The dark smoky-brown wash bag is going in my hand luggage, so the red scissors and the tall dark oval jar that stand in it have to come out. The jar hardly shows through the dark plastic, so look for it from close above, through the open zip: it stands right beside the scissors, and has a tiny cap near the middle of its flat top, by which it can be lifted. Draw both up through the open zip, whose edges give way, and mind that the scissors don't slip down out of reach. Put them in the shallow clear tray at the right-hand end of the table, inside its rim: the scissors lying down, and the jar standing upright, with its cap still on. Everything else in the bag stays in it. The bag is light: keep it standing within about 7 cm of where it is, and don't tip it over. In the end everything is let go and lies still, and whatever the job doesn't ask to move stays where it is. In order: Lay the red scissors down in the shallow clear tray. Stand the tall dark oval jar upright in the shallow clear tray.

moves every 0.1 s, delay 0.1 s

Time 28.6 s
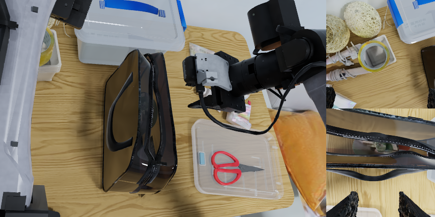C556 R566623322461592507487487598042 L494602340507588548598502482094

hold
R489503501498500495500
R478506502495500491500
R468511503492501485500
R470517502490504480500
R484526501492506480500
R497532500495507482500
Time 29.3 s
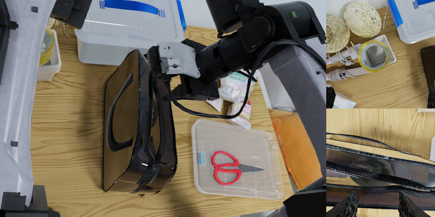C556 R551625323468595499479494598042 L494602340507588548598502482094

R509535499498508484500
R513536501500507486500
R512534504501506488500
R508528507503504491500
R506523508504504493500
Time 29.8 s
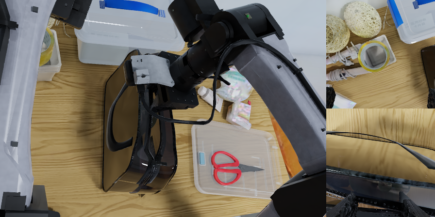C556 R551636321481598494482503598042 L494602340507588548598502482094

R507521507503503493500
R507520506503503494500
R506518506503503495500
R506519504502503495500
R506517504502503495500
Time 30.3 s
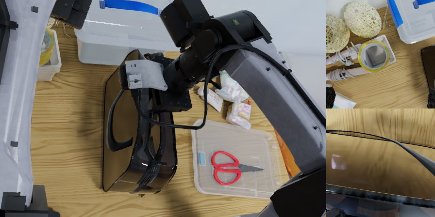C556 R550641322483598495483502598042 L494602340507588548598502482094

R506517504502503496500
R506518504502503496500
R507516504502503495500
R507511504502503496500
R507509504502503496500
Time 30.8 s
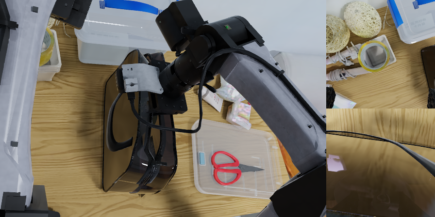C556 R550644322483598495483502599042 L494602340507588548598502482094

R507509503502503495500
R508509502502503495500
R508509502501503495500
R507507502501502496500
R505504502501501497500
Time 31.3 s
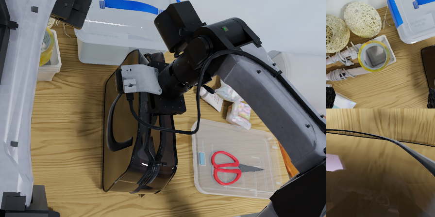C556 R550645323484599496484501599042 L494602340507588548598502482094

R505504501
R504503501
R504503501501501498460
R504503501500501498460
R504504500500500498481
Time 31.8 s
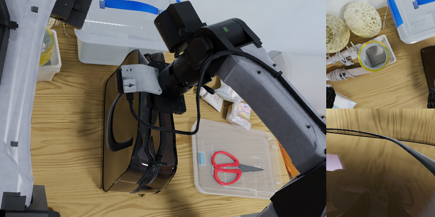C556 R551645323485599497485500599018 L494602340507588548598502482094

R503503499499500498485
R503503499499500499485
R503503499499500499484
R503503499
R503503499
R503503499
R503503499
R503503499
R502503499
R502503499
R502503499
R502494498
R500485497
R500475495500500500490
R499464494
R498451491501500502490
R497443487502499503490
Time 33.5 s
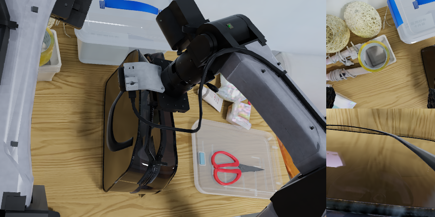C556 R552641323487599499486499599017 L494602340507588548598502482094

R500441483506499505490
R504441479510499506490
R507440478512500507490
R507435479515500509490
R505448484511500508490
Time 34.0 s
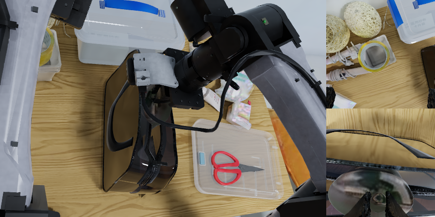C556 R551626319485599507486491599017 L494602340507588548598502482094

R502462490508500506490
R500474495505500505490
R499479497504499505490
R499479497504499505490
R499479497504499505490
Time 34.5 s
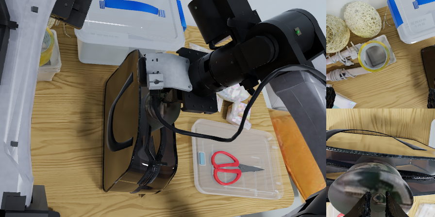C556 R552620317483598512486486598017 L494602340507588548598502482094

R499480497504499505490
R499484497503499504490
R499489497502499503490
R498496498
R498501500
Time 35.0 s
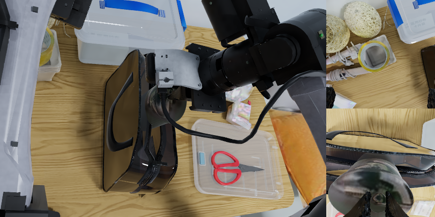C556 R553614316480597516487481597017 L494602340507588548598502482094

R497502500
R497502500
R498502500
R498502500
R498502499
R499502499
R499502500
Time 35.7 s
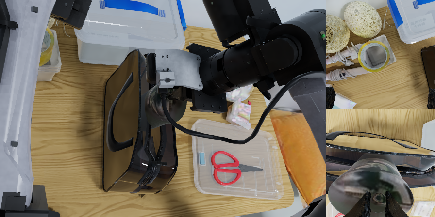C556 R553614316480597516487481597017 L494602340507588548598502482094

R499502500
R499502500
R500502500
R500502500
R500502500
R500502500
R500502500
R504488495504500503490
R508474489508500506490
R514458483512499511490
R519446480515499514490
R524444480516499517490
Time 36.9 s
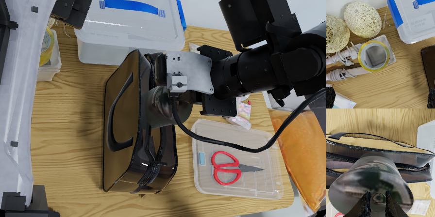C556 R554610314476595519487477596017 L494602340507588548598502482094

R527448484515499519490
R532462492510506516490
R532475497506511513490
R532489501501516510490
R533499504497520508490
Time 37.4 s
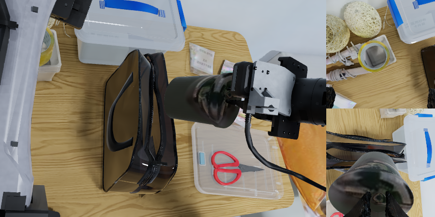C556 R567590306459583539499458591017 L494602340507588548598502482094

R536502506496524508490
R537502506496526508490
R539503506497527508490
R540505507497527509490
R540508509496526508490
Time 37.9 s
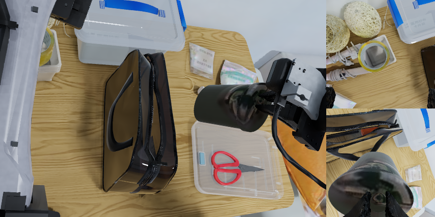C556 R583592307467583545530464588017 L494602340507588548598502482094

R539510510495525507490
R537512512494524506490
R537514511492524505490
R537517512490524505490
R538521514489524505490
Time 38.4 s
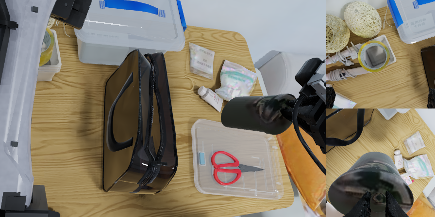C556 R600597310479586547559473576017 L494602340507588548598502482094

R527518512491518504490
R528519512491517503490
R532520512491519502490
R530518510492518502490
R534521511491519501490
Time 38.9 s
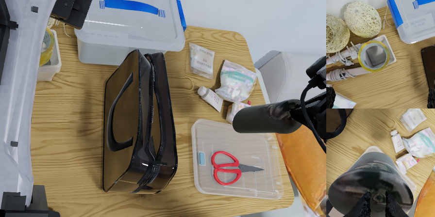C556 R611603313485590541575484564017 L494602340507588548598502482094

R537521512491520501490
R533518511492518500490
R537520512491520499490
R539520512491521499490
R536516511493519498490
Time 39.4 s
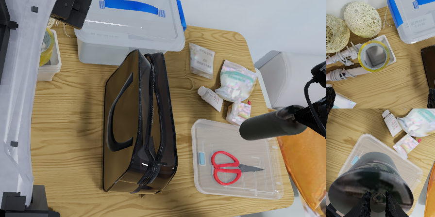C556 R620609316488594533585493551017 L494602340507588548598502482094

R540517512493520498490
R542516514493522497490
R537511512495519497490
R540513513493521496490
R541515512492523497490
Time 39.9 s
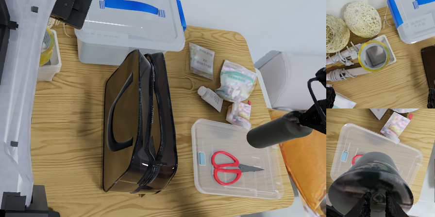C556 R633618319492597521595501531017 L494602340507588548598502482094

R541522511493522497490
R538530507493520497490
R527534503495513496490
R518536500496509497490
R513535499497506497490
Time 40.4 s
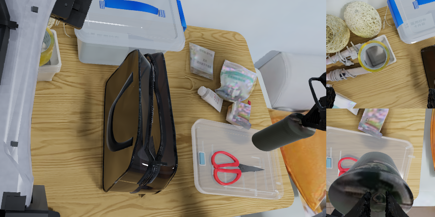C556 R643627322495599515599503513017 L494602340507588548598502482094

R513523500499505496490
R513516500501505495490
R512513499501505495490
R510513497501505496490
R510507496501504496490
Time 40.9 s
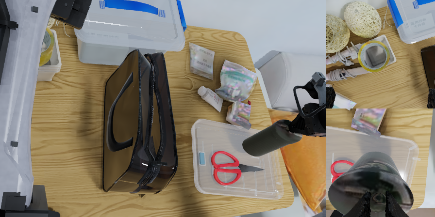C556 R643637323495599514599504512017 L494602340507588548598502482094

R509504496501504495490
R509503495501504495490
R508504494501504496490
R508505494501504496490
R508504494501504496490
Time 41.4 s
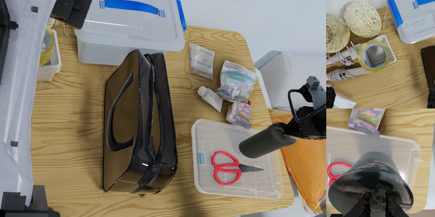C556 R643641322495599513599504512017 L494602340507588548598502482094

R508501495501504496490
R509498496501504496490
R509497496501504496490
R508497495500504496490
R508497494500504496490
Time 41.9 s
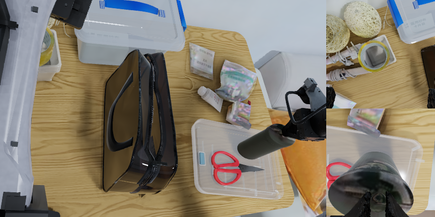C556 R643643322495599514599504511017 L494602340507588548598502482094

R507497494500504497490
R505498496500503498490
R503500498
hold
hold
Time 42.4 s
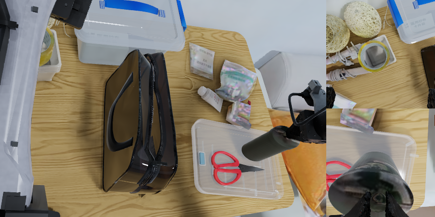C556 R645641321498599514600500508017 L494602340507588548598502482094

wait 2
R500504501
R500508501
R500510501
R500508502
R501504502
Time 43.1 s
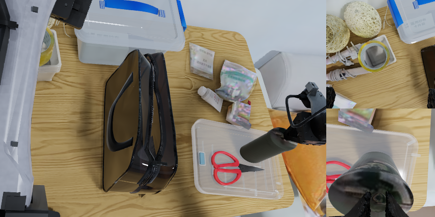C556 R645644320498599513600501507017 L494602340507588548598502482094

R500503502
R500503502500499500514
R500503502
R500503503
R500503501499499500491
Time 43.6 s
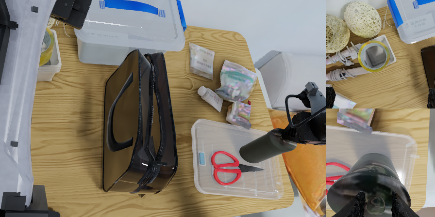C556 R646644321499599515600500507029 L494602340507588548598502482094

R499503499499499501490
R499503499499499501494
R499503499
R499503499
R499503499
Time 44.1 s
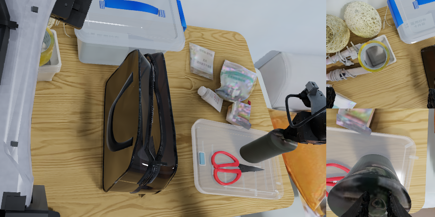C556 R646644321499599515600500507020 L494602340507588548598502482094

R499503499499500501520
R499502499499500501520
R499492499499500500512
R499483499
R497466496
